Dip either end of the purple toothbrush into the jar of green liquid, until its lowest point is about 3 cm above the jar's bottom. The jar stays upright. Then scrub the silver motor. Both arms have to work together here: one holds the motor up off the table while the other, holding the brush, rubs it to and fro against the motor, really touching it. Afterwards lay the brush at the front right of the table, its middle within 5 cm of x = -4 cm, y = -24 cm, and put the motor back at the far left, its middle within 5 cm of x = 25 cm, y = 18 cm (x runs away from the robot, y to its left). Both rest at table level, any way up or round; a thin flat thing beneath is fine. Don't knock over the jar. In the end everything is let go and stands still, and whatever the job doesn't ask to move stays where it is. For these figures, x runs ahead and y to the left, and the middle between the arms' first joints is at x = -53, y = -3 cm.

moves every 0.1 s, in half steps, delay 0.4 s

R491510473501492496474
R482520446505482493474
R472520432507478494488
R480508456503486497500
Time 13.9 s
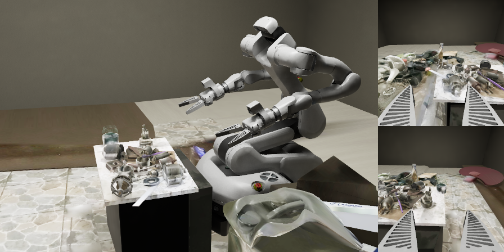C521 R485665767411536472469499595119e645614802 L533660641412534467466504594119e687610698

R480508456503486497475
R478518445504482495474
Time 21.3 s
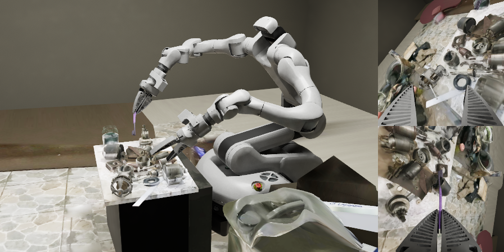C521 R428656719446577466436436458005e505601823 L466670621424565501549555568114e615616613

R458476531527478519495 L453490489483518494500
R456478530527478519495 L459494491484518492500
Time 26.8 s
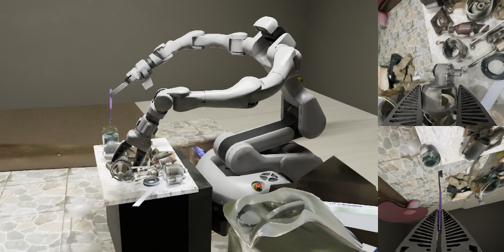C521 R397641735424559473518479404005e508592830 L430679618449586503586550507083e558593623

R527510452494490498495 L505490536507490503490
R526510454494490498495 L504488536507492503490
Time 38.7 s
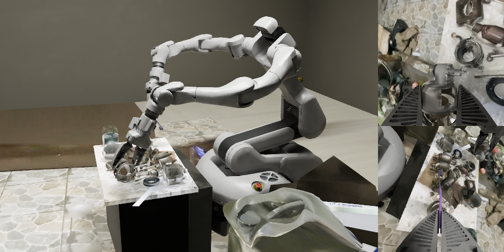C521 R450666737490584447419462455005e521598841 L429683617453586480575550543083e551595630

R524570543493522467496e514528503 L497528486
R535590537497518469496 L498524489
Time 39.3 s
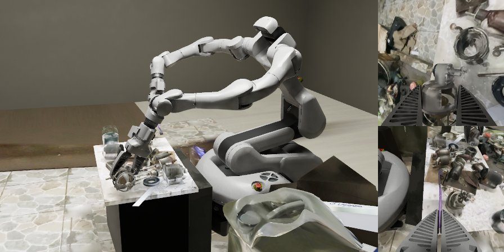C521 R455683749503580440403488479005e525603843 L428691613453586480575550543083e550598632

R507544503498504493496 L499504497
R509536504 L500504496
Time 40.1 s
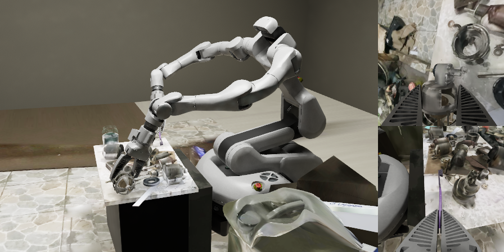C521 R457698750507578437401498487005e525609840 L428694613454586480575550543083e550599633

R506522507e505518498 L498504495
R516530508 L500504496
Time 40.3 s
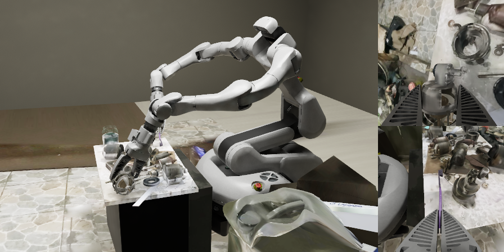C521 R457699750507578437401498487005e524610840 L428695613454586480575550543083e550599633

R512520509 L500502496
R504508506 L498498495
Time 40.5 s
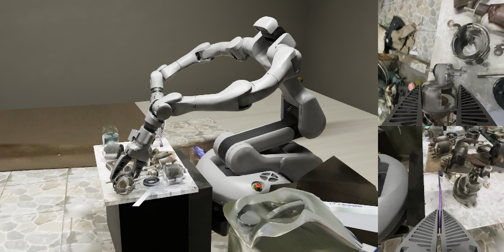C521 R456700750507578437401498487005e524611840 L428695613454586480575550543083e550599633

R504506506 L498498495
R504506506 L498498495
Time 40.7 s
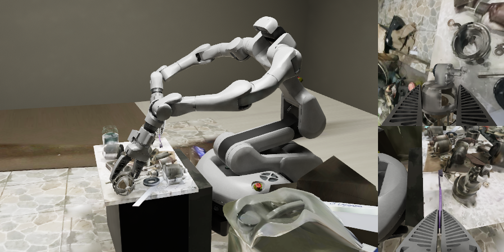C521 R457702750507578437401498487005e525612839 L428696613454586480575550543083e549599634

R504506506 L498496495
R504506506 L500498496
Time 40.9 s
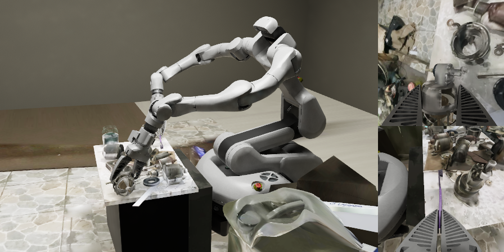C521 R457703750507578438401499487005e525613839 L428696613454586480575550543083e549599634

R503504503
R503504503
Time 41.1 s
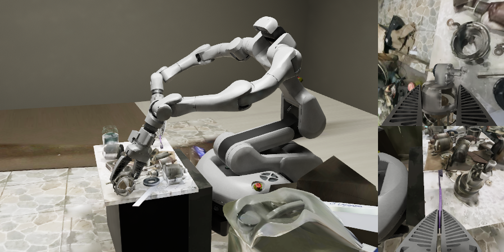C521 R457703750507578438401499487005e525613839 L428696613454586480575550543083e549599634

hold
hold
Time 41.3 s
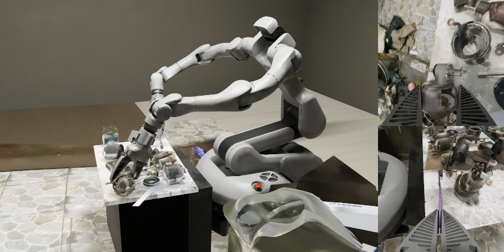C521 R457703751507578438401499487005e525613839 L428696613453586480575550543083e549599634

hold
hold
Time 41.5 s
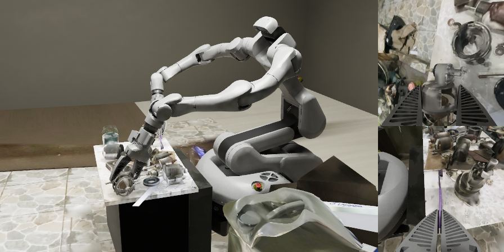C521 R458703751508578438401499487005e525613839 L428696613453586480575551543083e549599634

R500500500500500500529 L500500500500500500532
R500500500500500500529 L500500500500500500532
R500500500500500500522 L500500500500500500529
L504504501500500500507
L504504501
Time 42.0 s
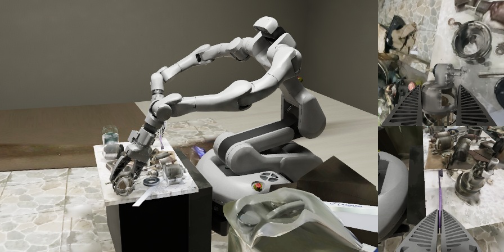C521 R458703751508578438401499487008e525613839 L428696613453586480575551543084e549599634

L504506500
L502504501
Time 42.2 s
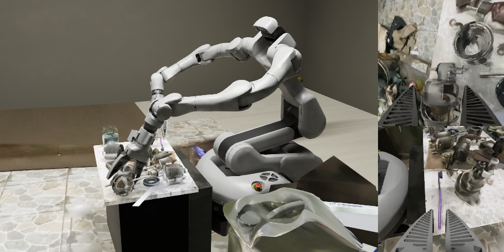C521 R458703751508578438401499487031e525613839 L427695613453586480574551543110e549599633

hold
R499476508 L516474508
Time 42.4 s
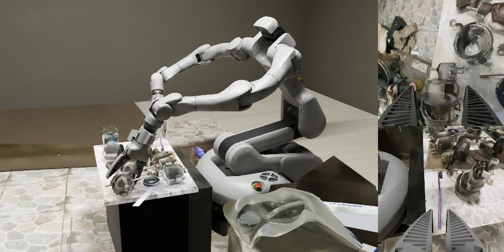C521 R458703751508578438401499487032e525613839 L427695613452586480574551543113e550599633

R498452516 L529444513
R494436517 L537428510
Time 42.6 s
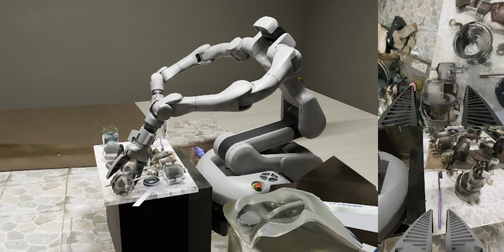C521 R458703751508578438401499487032e525613839 L427695613453586480574551543114e550599633

R491434518 L538424508
R491434518 L536422507
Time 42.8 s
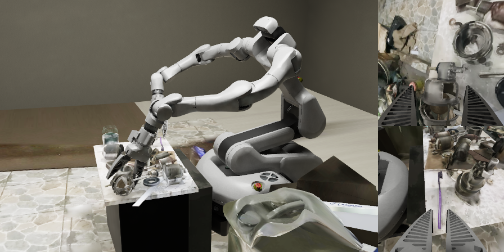C521 R458703752508578438401499486032e525612839 L428694613453586480574551543114e551599632

R491434518 L536422507
R494460511 L520450503
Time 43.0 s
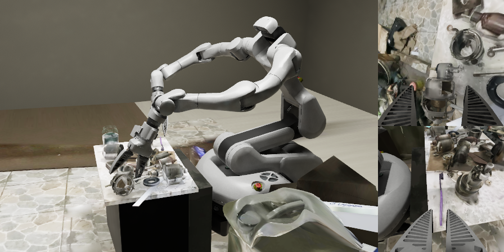C521 R458698753508578438401499486032e526610841 L431689615453586480575551543114e554598628

R495482502 L505478498
R500494496 L501496498
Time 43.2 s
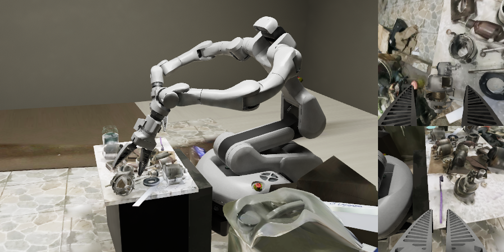C521 R458692755508578438401499486032e526607842 L435682617453586480575551543114e557596625

R500494496
R500494496
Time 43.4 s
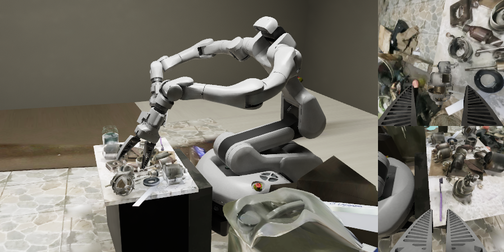C521 R457687757508578438401499486032e527605843 L438675618453586480575551543114e560594622

R497494497
R497496497
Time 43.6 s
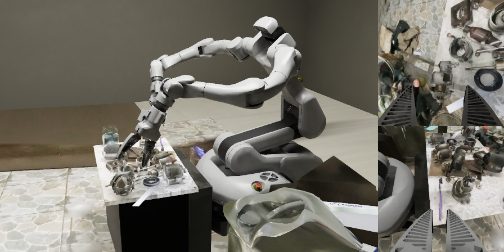C521 R457686758508578438401499486032e527605844 L438674618453586480574551543114e560593621

hold
hold
hold
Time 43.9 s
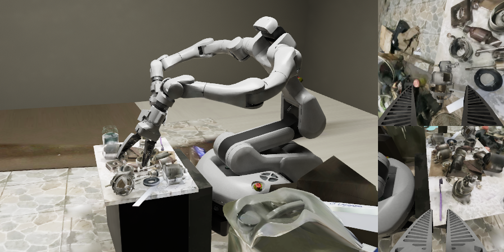C521 R457686758508578438401499486032e527604844 L438674617453586480574551543114e560593621

hold
hold
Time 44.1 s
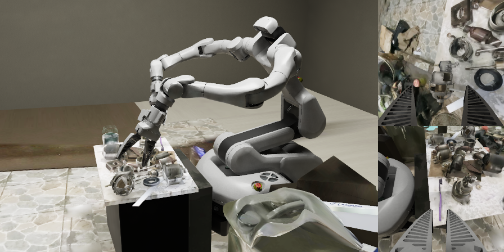C521 R457686757508578438401499486032e527604844 L438674617453586480574551543114e560593621

hold
hold
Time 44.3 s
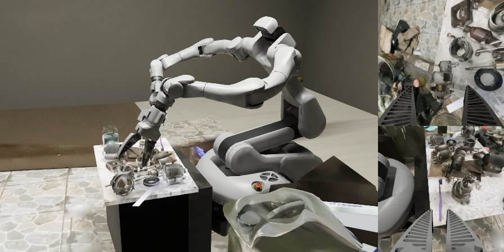C521 R457686757508578438401499486032e527604844 L438674617453586480574551543114e560593621

hold
hold
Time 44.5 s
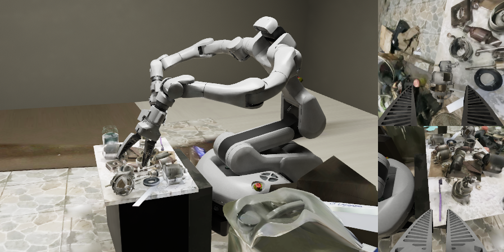C521 R457686757508578438401499486032e527604844 L438674617453586480574551543114e560593621

hold
hold
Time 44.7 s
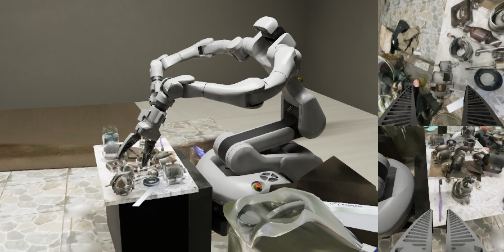C521 R457686757508578438401499486032e527604844 L438674617453586480574551543114e560593621

hold
hold
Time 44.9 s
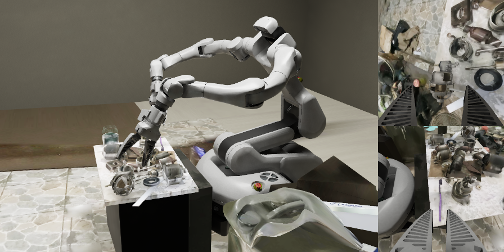C521 R457686757508578438401499486032e527604844 L438674617453586480574551543114e560593621

done
